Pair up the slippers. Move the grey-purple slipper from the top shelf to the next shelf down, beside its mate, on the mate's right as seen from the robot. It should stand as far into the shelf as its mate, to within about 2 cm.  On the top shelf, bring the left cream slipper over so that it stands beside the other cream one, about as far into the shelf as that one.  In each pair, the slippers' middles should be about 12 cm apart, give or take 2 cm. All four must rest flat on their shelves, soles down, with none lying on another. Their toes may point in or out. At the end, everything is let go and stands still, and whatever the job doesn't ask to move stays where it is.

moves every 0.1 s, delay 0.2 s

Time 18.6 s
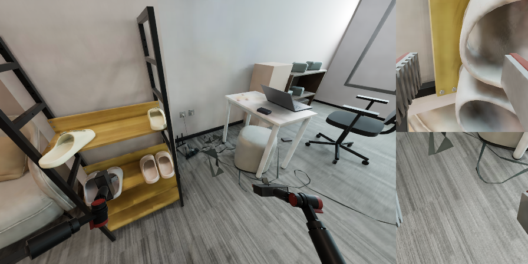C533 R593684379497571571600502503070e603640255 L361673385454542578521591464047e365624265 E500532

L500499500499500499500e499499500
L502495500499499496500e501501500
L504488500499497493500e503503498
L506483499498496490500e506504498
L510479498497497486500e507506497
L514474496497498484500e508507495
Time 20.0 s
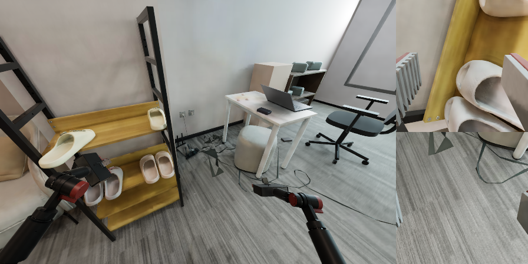C533 R593684379497571571600502503070e603640255 L381635378495558581556569454047e375631260 E500532

L526443471514517498500e512507493
L522451471513514501500e510506493
L518460473511511502500e508504495
L513471479509509502500e507503496
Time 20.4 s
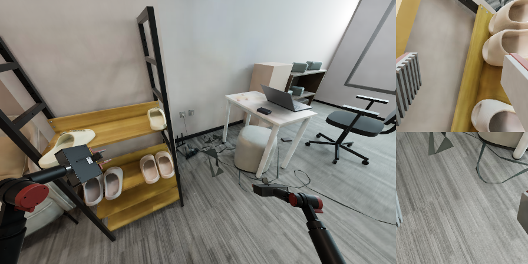C533 R593684379497571571600502503070e603640255 L393611367518543588547575454047e380634257 E500532

L508483487506505502500e504502497
L504494495502502501500e502501499
L502498499
hold
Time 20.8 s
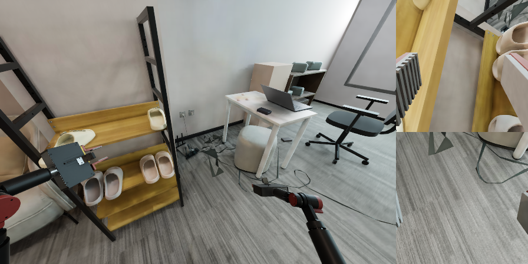C533 R593684379497571571600502503070e603640255 L397600360526534590541581458047e382635256 E500532

hold
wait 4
L494497500501500502500e499499502
L478490501501499509500e494494512
L458479500502497516500e488486524
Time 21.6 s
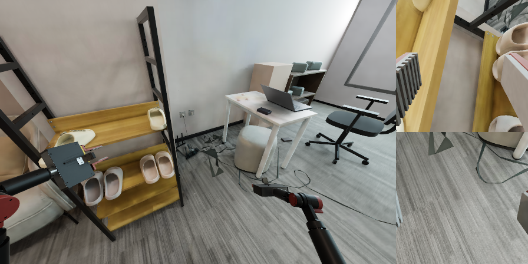C533 R593684379497571571600502503070e603640255 L397600360526534590540581458047e382634257 E500532

L444468496503496520500e484480531
L438462490503496521500e482475534
L439460485503496520500e482472533
L447462481503496517500e484472529
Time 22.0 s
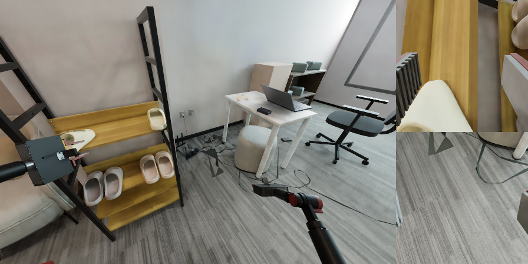C533 R593684379497571571600502503070e603640255 L378590358514537592520590460047e377628266 E500532

L461470481502497512500e487476522
L477482487501499507500e492485513
L491492495e497494505
L498498499
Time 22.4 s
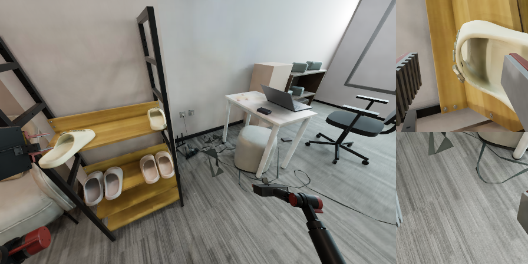C533 R593684379497571571600502503070e603640255 L359577350501537593501593463047e371619276 E500532

hold
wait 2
L499501507e503501501
L496504525501500498500e508503503
L493510544501500497500e514505505
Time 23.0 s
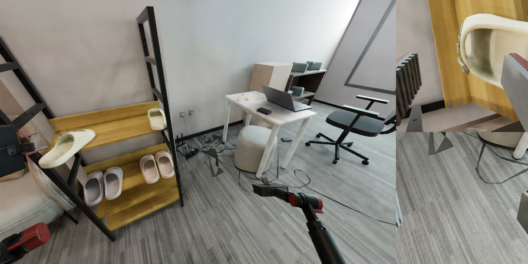C533 R593684379497571571600502503070e603640255 L357576350501537593500593463047e370617278 E500532

L492519556e517505507
L494525558e518505507
L497526550499500502500e516504506
L499519532e511502504
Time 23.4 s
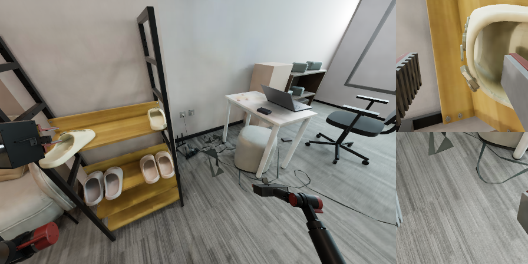C533 R593684379497571571600502503070e603640255 L354582369502536593502593464047e375619280 E500532

L500508512e505502501
L500501502
hold
hold
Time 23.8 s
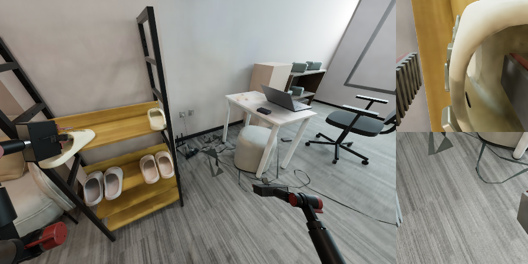C533 R593684379497571571600502503070e603640255 L353589380502538593500593462047e379619282 E500532

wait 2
L500500500500500500460
L500500500500500500460
L500500500500500500462
L500500500500500500474
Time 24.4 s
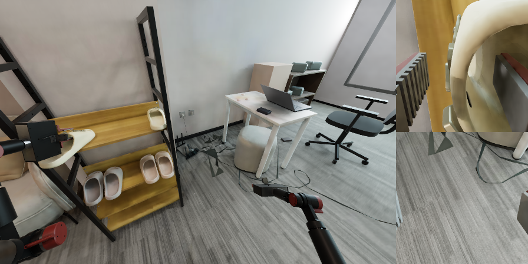C533 R593684379497571571600502503070e603640255 L353589380501537593500593463031e379619282 E500532

L500500500500500500487
L500500500500500500493
L500500500500500500493
L500500500500500500493
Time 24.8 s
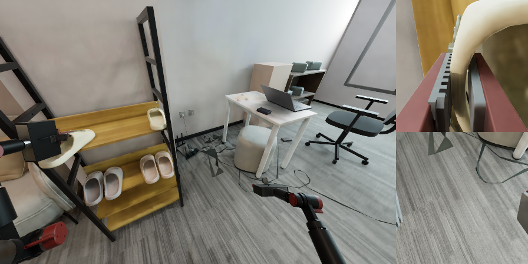C533 R593684379497571571600502503070e603640255 L353589380501537593500593463008e379619282 E500532

L500494500
L500489500
L500486500
L500490500
L500496500
hold
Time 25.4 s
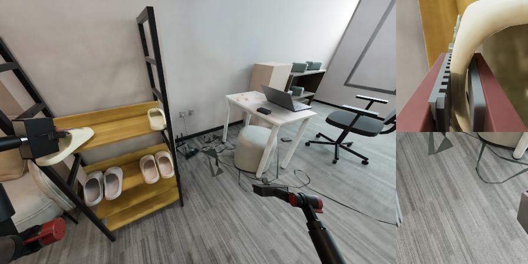C533 R593684379497571571600502503070e603640255 L353585380501538593500593462008e378617284 E500532

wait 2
L505498509500499498493e505498505
L521493533500497491493e518490519
L544482558501496485493e532479534
L565466571503496485493e542468542
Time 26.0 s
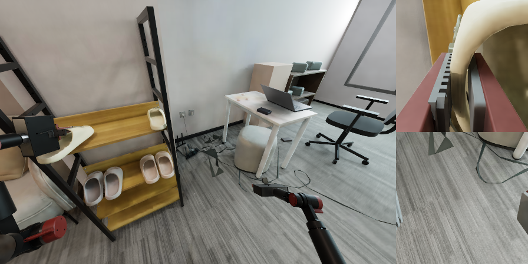C533 R593684379497571571600502503070e603640255 L354583383500537593504593463008e380614287 E500532

L577451567504497490493e545461540
L573447551505498495493e539462532
L550459530505499498493e526474519
L520482511e510490507
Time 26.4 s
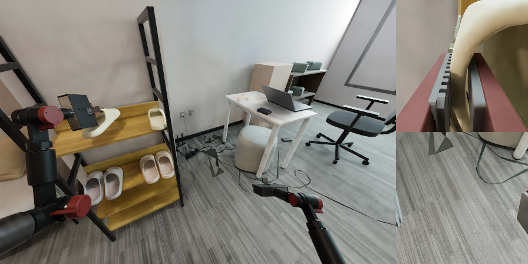C533 R593684378497571571600502503070e603640255 L381570411502534594523591467008e394603302 E500532

L503496502
hold
hold
hold
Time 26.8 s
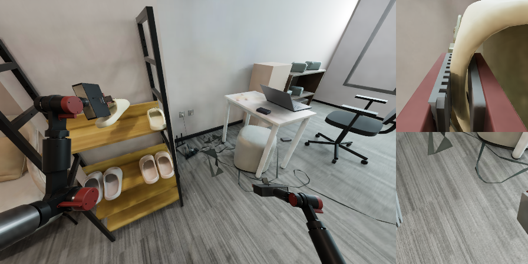C533 R594681377497571571600502503070e603637254 L391559416503531595524592469008e400594306 E500532

hold
L502505503499499500493e502500500
L507518510495496500493e506499501
L514531518492492501493e511497503
L520538522491489504493e515496503
L523539522492488507493e518494504
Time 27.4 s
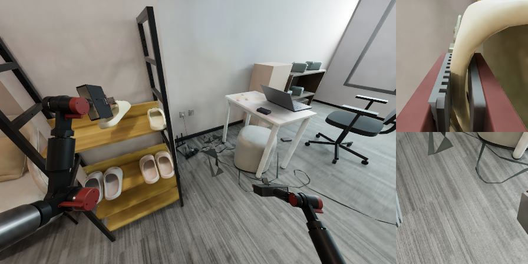C533 R593684379497571571600502503070e603640255 L391568420497535594526591467008e401597307 E500532

L525534520495488510493e520493504
L526524516498489512493e520493503
L524515512501491513493e518493503
L521506509503494511493e514495502
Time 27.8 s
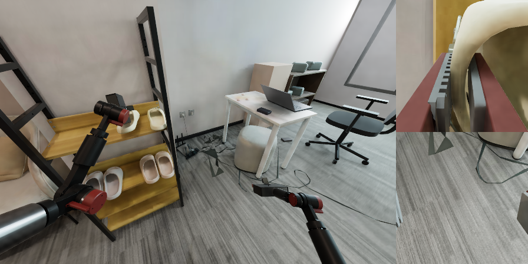C533 R593684379497571571600502503070e603640255 L400584429477543587523589462008e408595308 E500532

L514502505502497507493e508497501
L505500502501499503493e503499500
hold
hold
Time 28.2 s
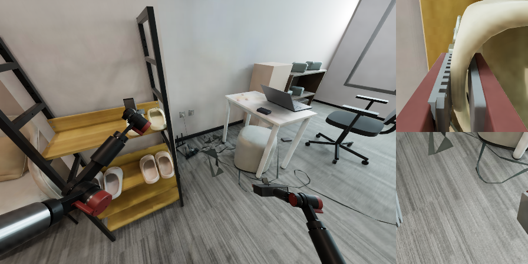C533 R593684379497571571600502503070e603640255 L407587432465538585515593465008e413593309 E500532

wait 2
L501501500
L501502501
L500503502
L500503502
L501504501500501500493
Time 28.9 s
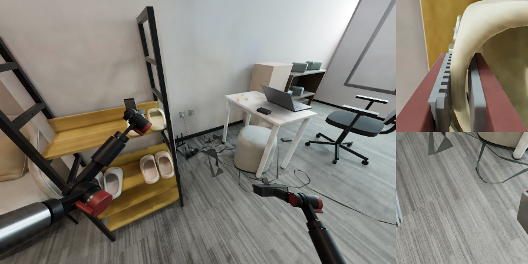C533 R593684379497571571600502503070e603640255 L407587432464538586514593465008e413593309 E500532

L501503501
L500503501500500500540
L500504500500500500540
L500502500500500500532
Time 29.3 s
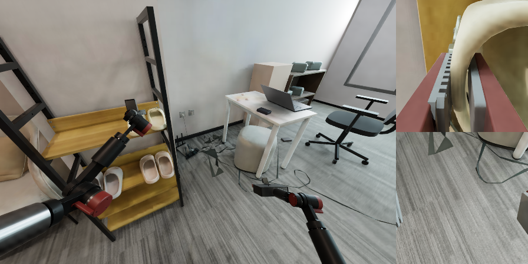C533 R593684379497571571600502503070e603640255 L408588433465537586514593465008e413593309 E500532

L500501500500500500520
L500501500500500500508
hold
hold
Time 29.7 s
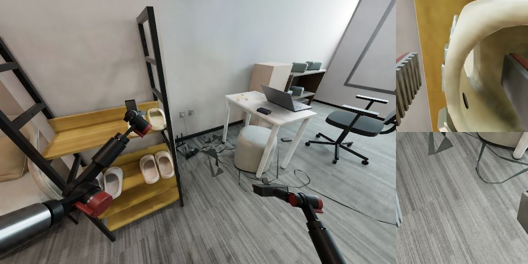C533 R593684379497571571600502503070e603640255 L408589433465537586514593465047e413593309 E500532

L501498497e500501500
L506491488500500501500e501504498
L511484477501499502500e503508496
L515481467e504512494
L517482459e505513493
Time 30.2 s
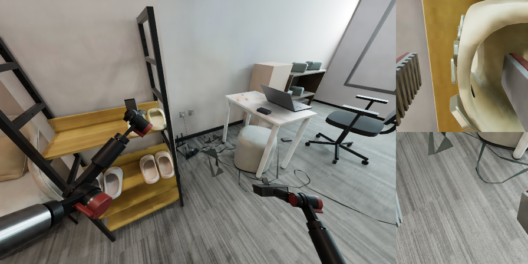C533 R593684379497571571600502503070e603640255 L409586430465536586513593466047e413595308 E500532

L516485456e505513493
L513490458499500499500e505512493
L510494465499501498500e504510494
L506498478e502506496
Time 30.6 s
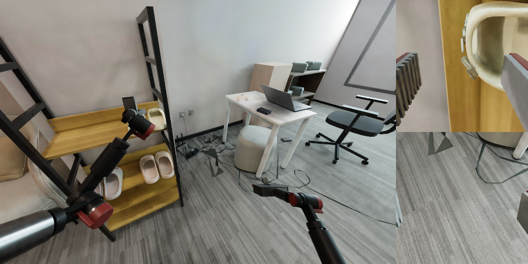C533 R593684379497571571600502503070e603640255 L416578413464536586513593467047e415600306 E500532

L502501492e501502499
L501501498
hold
hold
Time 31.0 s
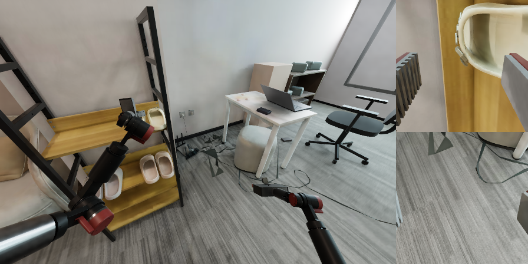C533 R593684379497571571600502503070e603640255 L419577405465537586514593466047e416602304 E500532

hold
hold
hold
hold
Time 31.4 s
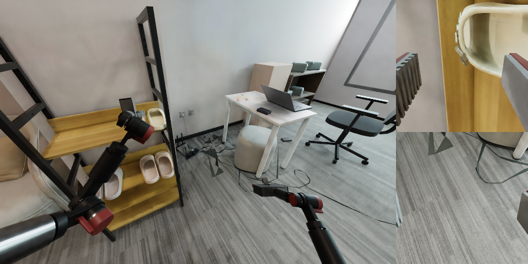C533 R593684379497571571600502503070e603640255 L419577405465537586514593466047e416602304 E500532

hold
hold
hold
hold
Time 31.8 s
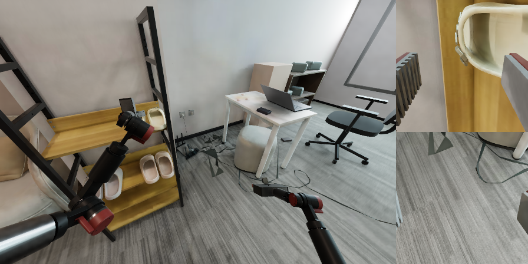C533 R593684379497571571600502503070e603640255 L419577405465537586514593466047e416602304 E500532

hold
hold
hold
hold
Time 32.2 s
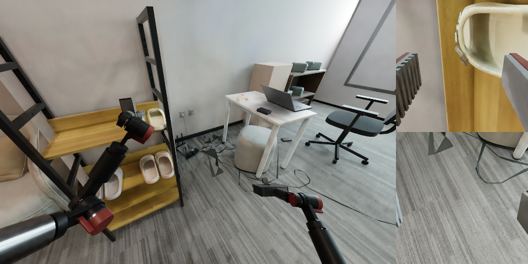C533 R593684379497571571600502503070e603640255 L419577405465537586514593466047e416602304 E500532

done
